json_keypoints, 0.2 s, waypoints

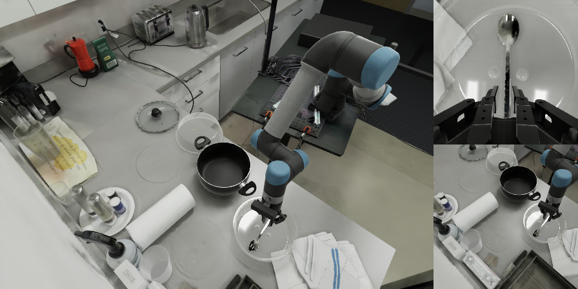R 676 164 58, 14 16 -98, 17 -98 -14, 20. Camera 1086 293 1048, -43 -44 -79, -72 69 0
{"arm": {"points": [658.7, 143.9, 175.0, 672.4, 183.0, 60.6, 679.2, 144.2, 55.1]}}

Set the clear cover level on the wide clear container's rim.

{"arm": {"points": [658.2, 144.0, 182.4, 671.8, 183.2, 68.0, 678.6, 144.0, 62.4]}}
